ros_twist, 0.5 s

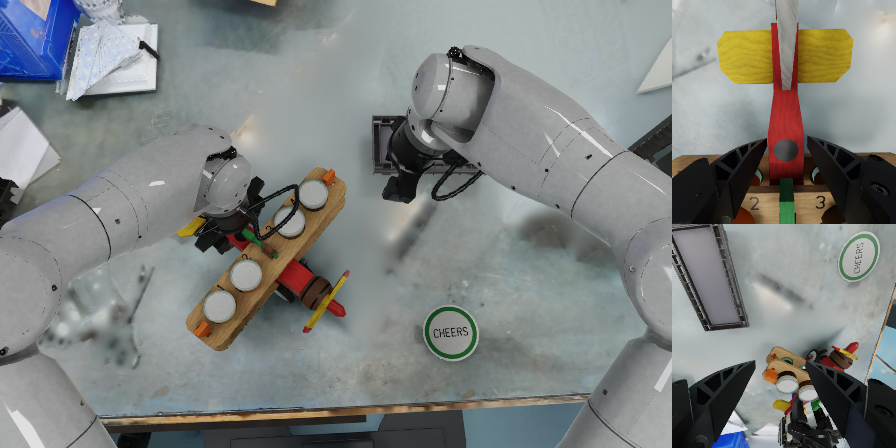R 490 -92 237, 5 24 -97, -98 17 -1, 63. L 446 158 113, -1 0 -100, 76 -64 -1, 59. Camera 120 6 1026, 34 -2 -94, -5 -100 0

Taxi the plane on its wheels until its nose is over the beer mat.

right_twist: {linear: {x: 0.000, y: 0.000, z: 0.000}, angular: {x: 0.00, y: 0.00, z: 0.00}}
right_gripper: {position: 0.064}
left_twist: {linear: {x: -0.001, y: 0.001, z: -0.011}, angular: {x: 0.00, y: 0.00, z: 0.00}}
left_gripper: {position: 0.060}
